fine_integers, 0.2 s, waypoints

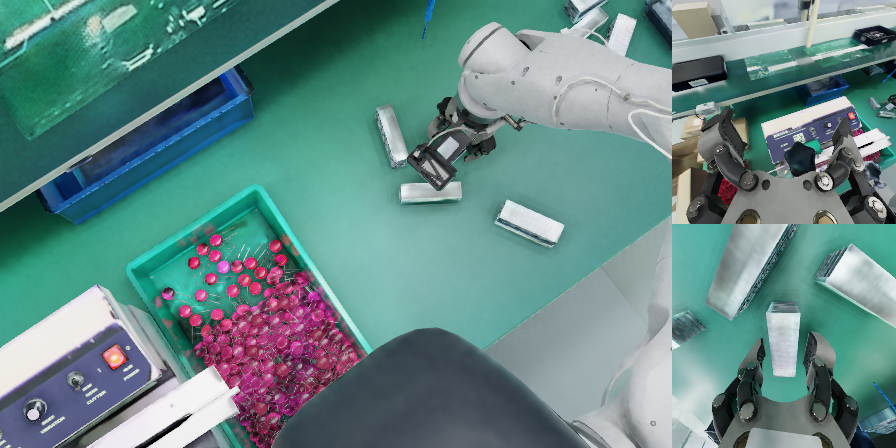R 403 -379 26, -3 17 -99, 99 16 0, 56. L 355 449 490, 90 -35 -25, -37 -93 0, 121. Camera 181 6 1281, 17 -12 -98, -58 -82 0
40309,-37937,2571,-19542,-22861,-1636,5604,35508,44868,48951,22772,-4289,17624,12060

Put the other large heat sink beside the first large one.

40410,-37870,2565,-19511,-22805,-1749,1488,35508,44868,48951,22772,-4289,17624,12060
